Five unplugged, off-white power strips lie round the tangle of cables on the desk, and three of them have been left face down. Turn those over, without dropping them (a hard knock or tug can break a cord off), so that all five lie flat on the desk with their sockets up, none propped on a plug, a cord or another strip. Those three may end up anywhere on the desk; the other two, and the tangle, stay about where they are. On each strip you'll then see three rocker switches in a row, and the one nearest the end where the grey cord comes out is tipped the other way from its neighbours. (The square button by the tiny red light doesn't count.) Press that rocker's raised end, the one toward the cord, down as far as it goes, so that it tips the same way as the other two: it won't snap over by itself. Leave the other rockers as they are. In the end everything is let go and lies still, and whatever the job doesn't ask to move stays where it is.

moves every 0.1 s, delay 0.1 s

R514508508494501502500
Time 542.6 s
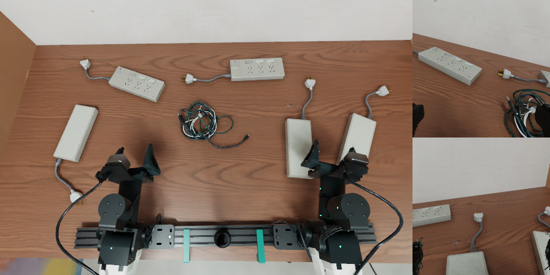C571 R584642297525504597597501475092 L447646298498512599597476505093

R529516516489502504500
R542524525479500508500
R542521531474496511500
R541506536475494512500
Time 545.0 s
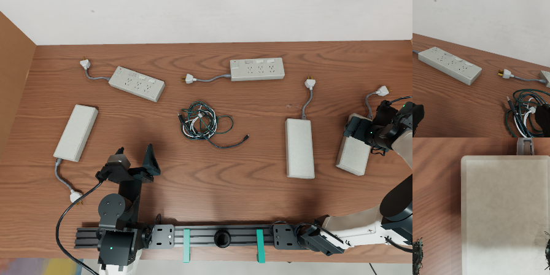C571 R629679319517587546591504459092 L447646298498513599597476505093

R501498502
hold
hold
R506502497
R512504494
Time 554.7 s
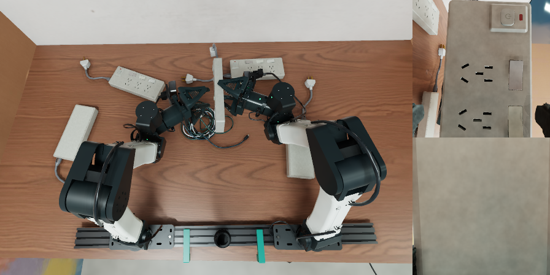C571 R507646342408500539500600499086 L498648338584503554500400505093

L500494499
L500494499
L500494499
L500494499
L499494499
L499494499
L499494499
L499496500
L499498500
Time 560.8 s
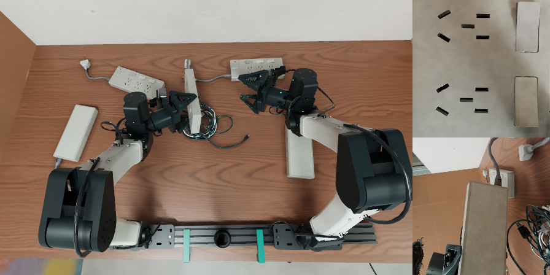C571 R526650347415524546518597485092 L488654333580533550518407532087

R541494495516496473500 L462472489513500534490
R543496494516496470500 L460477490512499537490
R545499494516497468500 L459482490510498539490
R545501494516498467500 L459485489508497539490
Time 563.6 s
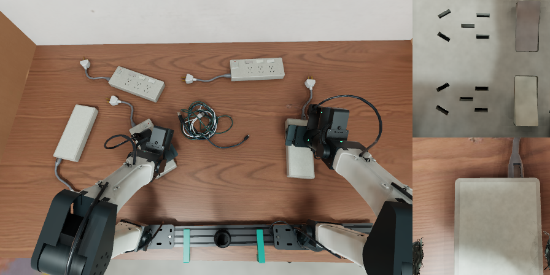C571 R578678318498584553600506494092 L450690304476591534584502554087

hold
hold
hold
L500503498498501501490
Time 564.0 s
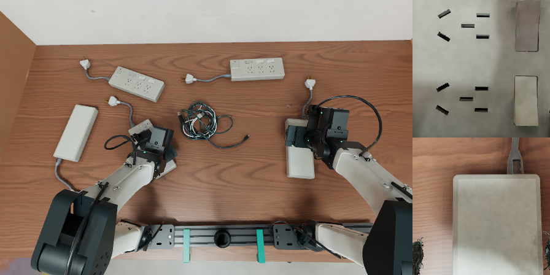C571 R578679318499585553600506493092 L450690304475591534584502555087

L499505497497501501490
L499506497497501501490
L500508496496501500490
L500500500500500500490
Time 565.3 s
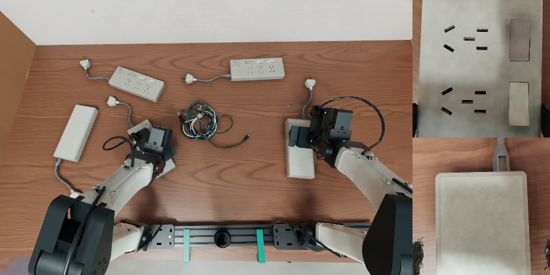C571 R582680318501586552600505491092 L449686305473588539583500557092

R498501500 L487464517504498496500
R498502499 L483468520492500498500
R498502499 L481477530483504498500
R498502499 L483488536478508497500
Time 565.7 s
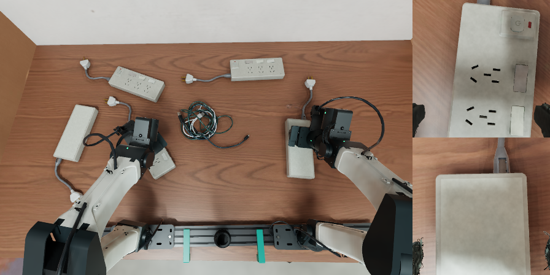C571 R582680318501585552600504492092 L442676309471588537578500562092

L487505527477509497500
L492513521480510496500
L499516512486508496500
L503517507491506495500
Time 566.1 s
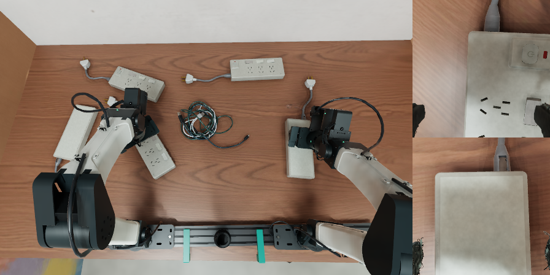C571 R582681318501585552600504492092 L435678316470595512581518556092

L505510504496504495500
L505504505498503495500
L505500505500502495500
L505499505500502496500
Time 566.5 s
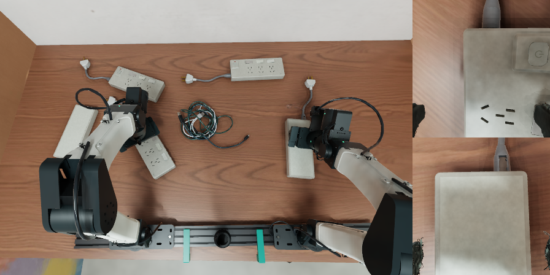C571 R582681318501585552600504492092 L435681316471595509582520554092

L505499505500501496500
L505499505500501496500
L504500505500501496500
L503500503500501497500
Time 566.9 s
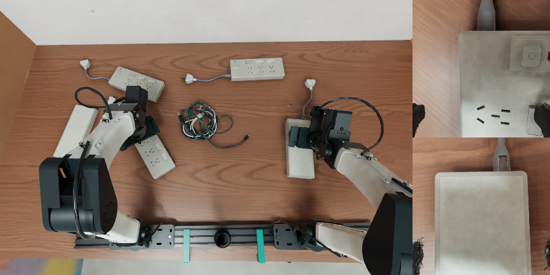C571 R582681318501585552600504492092 L436680317473596510583518554092

L502501501
hold
hold
hold
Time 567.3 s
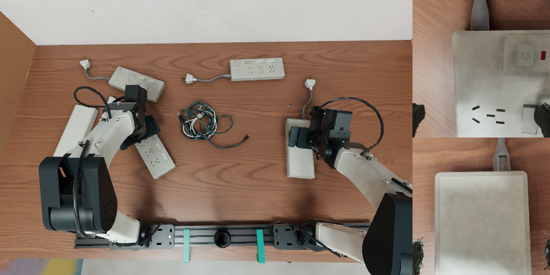C571 R582681318501585552600504492092 L436681317475596510583516553092

hold
R498500500 L498502499499499500500
R497500500500499500500 L496504499
R498500500 L496507498497499500500
R498500500 L498510496496499500500
R498500500 L500511494495500500500
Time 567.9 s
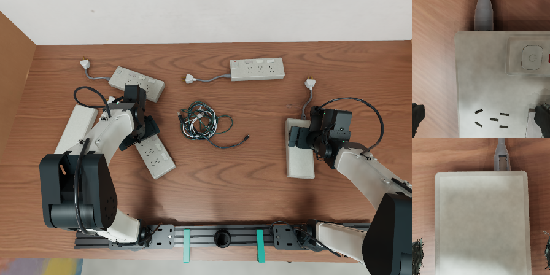C571 R582681317501585552600504492092 L435683317475597507583518553092

R498500500 L500511491495500500500
R498499500 L500514487494500500500
L500517483492500500500
L500515484493500500500
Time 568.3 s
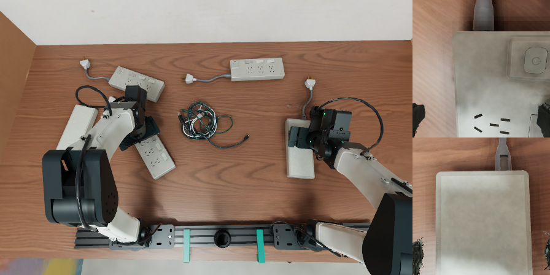C571 R581681317500585552600504492092 L435684317475597506583518553092

L500515484493500500500
L500515484493500500500
L500515484493500500500
L500515484493500500500
L500515484493500500500
L500515484493500500500
L500515484493500500500
R500503499498500501500 L500505488497500500500
R500507498 L500495491501500500500
R500510497496500501500 L500484496505500500500
R500513496495500501500 L501473500509500500500
R500514496495500501500 L500465504513500501500
R500513496495500501500 L500463506514500501500
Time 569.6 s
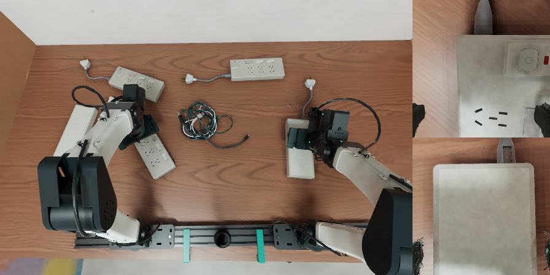C571 R581683317500587550600505492092 L435679318475596511583515554092

R500513496495500501500 L502478501508501501500
R499513495495500501500 L503491497503501501500
R500513495495500501500 L502509493497501501500
R500513495495500501500 L501520490493500501500
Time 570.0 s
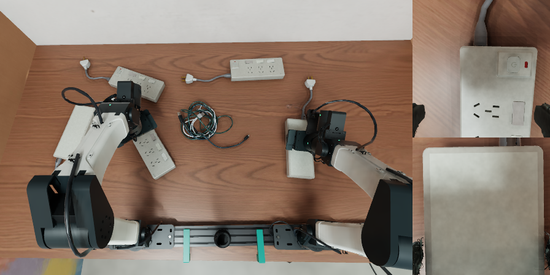C571 R581687315499589546600505492092 L435673320475595519583511555092

R500510496496500501500 L500526489491500501500
R500506498 L500528488490500501500
R500503499 L500518490493500501500
R500503499 L500510492496500501500
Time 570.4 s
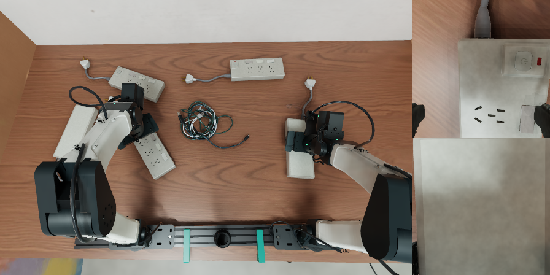C571 R581689314499590543600505492092 L435679318475596511583515554092

R500503499 L501505493
R500503499 L501504494
R500502499 L500504494
L500504494
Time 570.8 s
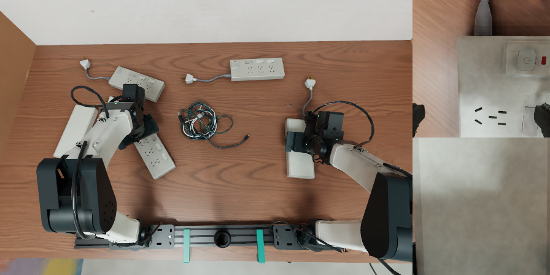C571 R580689314499591542600505492092 L435680318475596510583516554092

L500504494
L500503496
hold
hold
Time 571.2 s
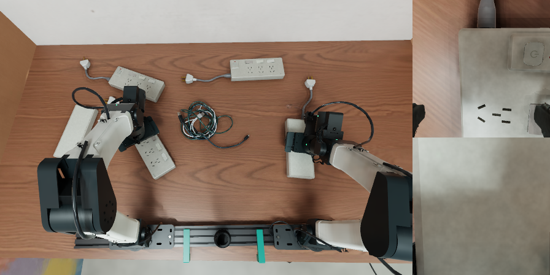C571 R580690314498591542600505492092 L435681316475597508583517553092

R501499502
R501499502
R500499502
R500498502
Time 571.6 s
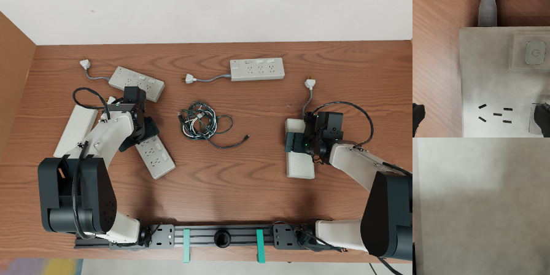C571 R580690314498591542600506492092 L435681316474596508583517553092

R500498502
R501498502
R501498502
R500498502
R500498502
R500499502
R500499502
R500499502
R501499502
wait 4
L501501500
L502503500499501500500
L502506498497501500500
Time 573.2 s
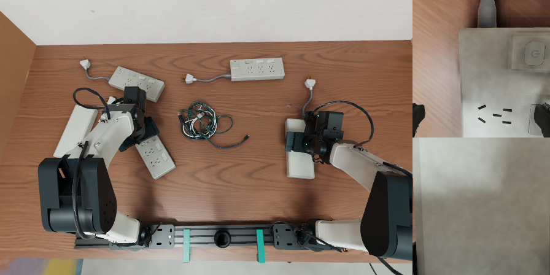C571 R580689314498591542600505492092 L436681316474596509583517553092

L501510497496500500500
L500513493494500500500
L500515490493500500500
L500515488493500500500
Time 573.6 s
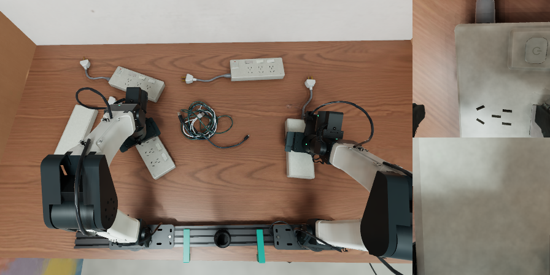C571 R580689314498591542600505492092 L436683315474596506583519552092

L500516486492500500500
L500516486492500500500
L500516486492500500500
L500515487492500500500
L500515487492500500500
L500515487493500500500
L500515488493500500500
L500515487493500500500
L500516487492501500500
R500500500500500500482 L500502492498501499500
R500500500500500500482 L500488498503501499500
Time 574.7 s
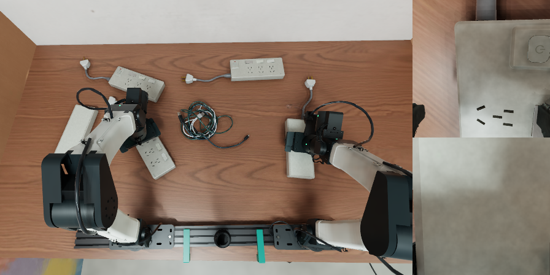C571 R580689314498591542600505492086 L436683315474596506583519552092

R500485505505500499489 L500471505510500499500
R501470510511500499489 L501455515516500499500
R502452516516500498489 L506444523518501490500
R502437520520500498490 L511441529516503481500
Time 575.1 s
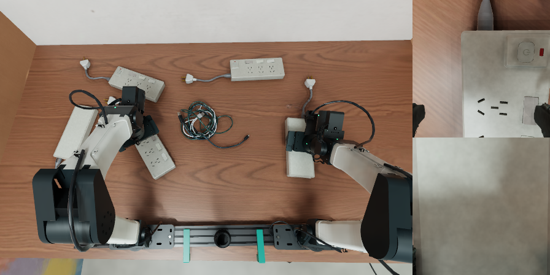C571 R581687315499589545600505492086 L436675317475596515583513554092

R493432524514499509490 L520446535516505473500
R484428530508498520490 L526451536517506468500
R473433534507497529490 L534460531516508466500
R465441534507496535490 L539464528516508465500
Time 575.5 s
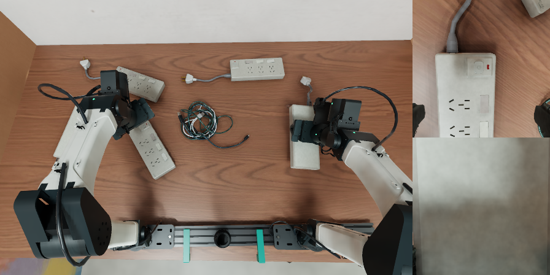C571 R578666323488584552598518495086 L441661327501595531583482553092

R456457526503495539490 L542466527517508464500
R452467520499495541490 L543465527518508463500
R448469518499495542490 L544467523517507463500
R445468517499495543490 L546472517515507463500
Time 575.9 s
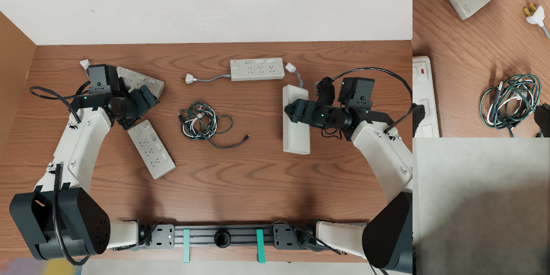C571 R568659330461576552588547498086 L451656335528585545576452543092

R442468517499494544490 L548480510512508462500
R437467514498493544490 L549481506511508462500
R434469511496492545490 L551482501509509462500
R433473505493491545490 L554485497507510462500
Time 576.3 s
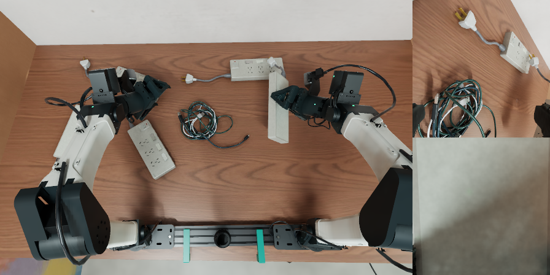C571 R551651341431548554561579507086 L464650345557555561554419523092

R435485495487490543490 L555489492505510464500
R437497487480489540490 L553496489501510465500
R439502486477489536490 L550506486496510468500
R440504488476490533490 L548512484492510471500
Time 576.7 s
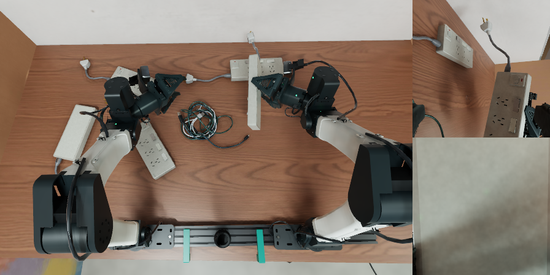C571 R533645346415517550529594518086 L480643346574523564529404500092

R442506489476492525490 L545514482491509475500
R445509492477495518490 L542513482491507479500
R458504497483499511490 L532513485490506487500
R471495503491503507490 L523512490490505493500
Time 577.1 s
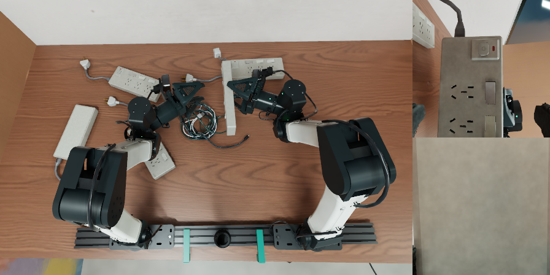C571 R513648342407503537505600504086 L496644340583502555504400496092

R487488508497505504490 L510507497494502497500
R495484510501505503490 L504505500497501499500
R499485509502504502490 L500505501
R499486507502503502490 L500505501
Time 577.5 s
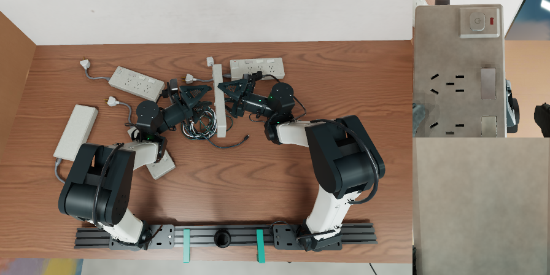C571 R508650342407503537502600497086 L500645338585501553500400502092

R499487505502503502490 L500505501
R499487505502503502490 L500505501
R499488504502502502490 L500505501
R498489502503501501490 L500503501
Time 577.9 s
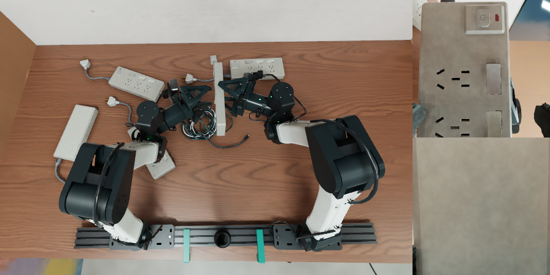C571 R508649343408502539501600496086 L500646338585501553500400503092

R499491500
R499493499
R500493499
R500493499
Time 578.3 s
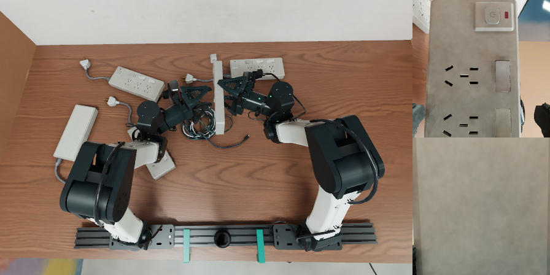C571 R508648343408502540501600497086 L500647338585502553500400504092

R500494499
R500494499
R500494499
R500495499
R500497499
hold
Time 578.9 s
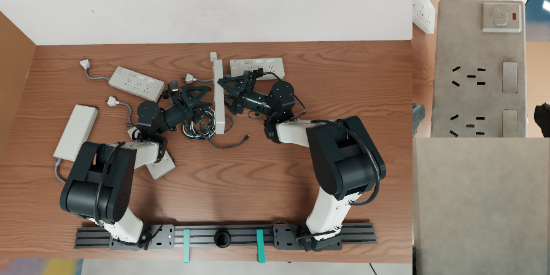C571 R508647343408501540500600498086 L500647338585502553500400504092

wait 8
L503500498
L506500497500502500500
L505500497
L508500495
L510500494500503500500
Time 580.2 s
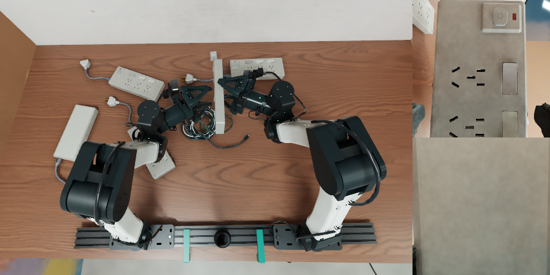C571 R508646343408501540500600499086 L500646338585502553500400503092

L509500494
L509500494
L509500494500503500500
L509500494
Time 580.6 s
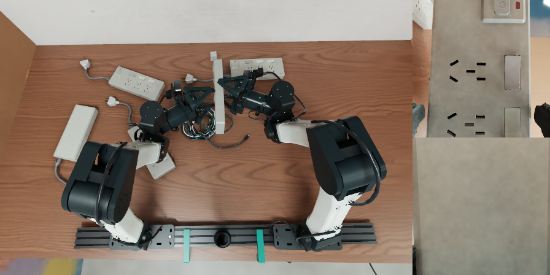C571 R508646343408501540500600499086 L503646337586502551500400503092

L508500495
L510500494500503500500
L509500494
L508500494
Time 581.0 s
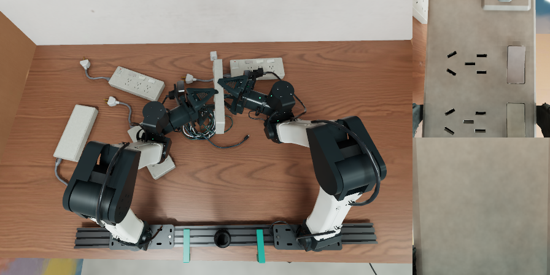C571 R508646343408501540500600499086 L505646336587502549500400503092

L509500494500503500500
L508500494
L509500494
L510500493500503500500
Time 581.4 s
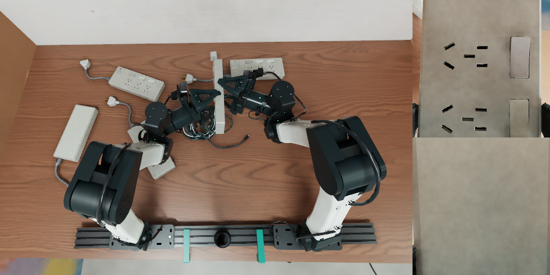C571 R508646343408501540500600499086 L507646335588502547500400503092

L509500494
L505500496
L503500497
L503500497
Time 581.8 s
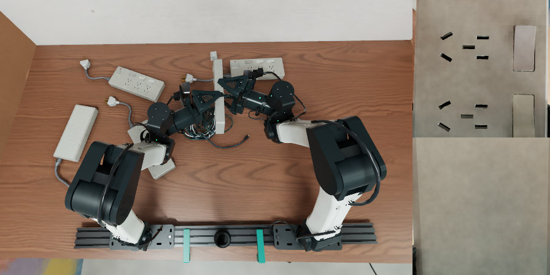C571 R508646343408501540500600499086 L508646333589502546500400503092

L503500497
L503500497
L502500498
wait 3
L500500499500500500482
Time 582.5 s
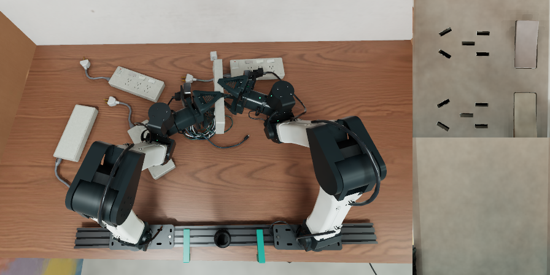C571 R508646343408501540500600499086 L509646333589502545500400503092

L500500499500500500482
L500500499499500500489
L500501499499500500489
L500500499500500500489
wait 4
R500501500499500500514
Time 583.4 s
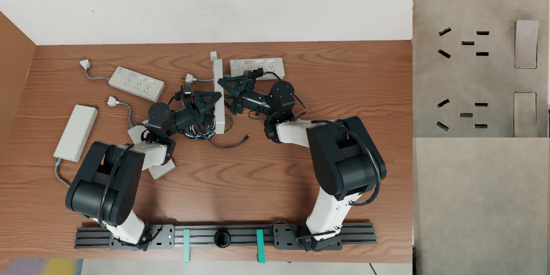C571 R508646343408501540500600499086 L509646333589502545500400503087

R500501500499500500507
R500501500500500500505
hold
hold
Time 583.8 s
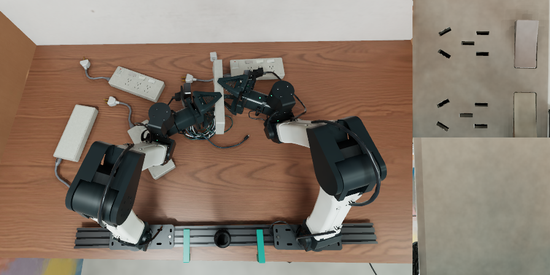C571 R508646343408501540500600499091 L509647333589502545501400504087

hold
R509502505499502500500 L487499508500497500490
R517502510499505500500 L473499515500494500490
R526502517500505496500 L461501512504499506490
R536503524501506492500 L451503509508503512490
R540499530506505487500 L456501497515508518490
R534492530511502483500 L472487482526517521490
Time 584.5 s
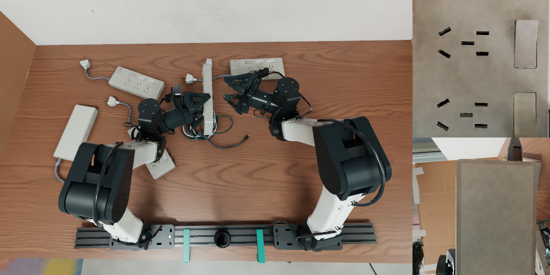C571 R517649349411510545507600493092 L495657335587517546511402516087

R523496525513499480500 L490473471535524522490
R518499523515497478500 L497468470541528522490
R516501525516497476500 L499470471544528522490
R517502528516498475500 L498473474546528522490
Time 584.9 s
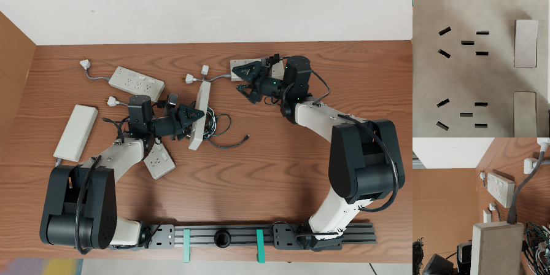C571 R522649355414525544526597495092 L493660322590534528534406506087

R517504531517499474500 L499477475546528521490
R517511532515500473500 L501481477545528521490
R516521533512500472500 L503486476542527522490
R516531534509501471500 L505490475539527522490
